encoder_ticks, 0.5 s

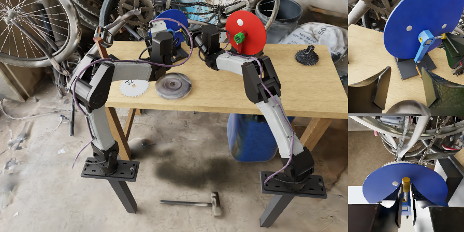R joints 34 146 120 26 8 91, 597 95 675, 89 45 0, -1 2 -100, 13. L joints -32 96 61 26 -46 -13, 465 180 685, 96 25 -11, 26 -96 11, 57. Camera -410 -17 1332, 61 12 -78, 12 -99 -6
2440,3707,3412,2342,2134,3088,13,1689,3145,2746,2342,1523,1900,57

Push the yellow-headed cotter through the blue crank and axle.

2443,3705,3411,2347,2128,3086,0,1689,3145,2746,2342,1524,1900,58
